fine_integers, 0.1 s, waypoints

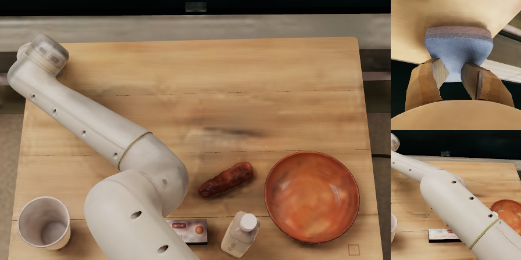R 903 359 30, 55 22 -80, -37 93 0, 65. Camera 145 -1 1326, 39 -1 -92, -2 -100 0
90313,35887,3016,-4735,24671,1598,6464

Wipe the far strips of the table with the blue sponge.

90319,36646,1590,-4770,24667,1541,5832
